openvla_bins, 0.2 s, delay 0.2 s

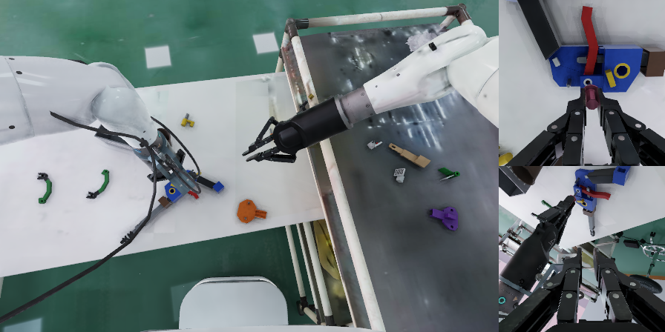R -2 -26 610, -78 34 52, 52 81 26, 12. L -232 29 759, -6 31 95, -70 66 -26, 12. Camera 809, 5 -32 -95

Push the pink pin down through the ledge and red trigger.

128 128 128 128 128 128 31 127 127 126 128 128 128 0
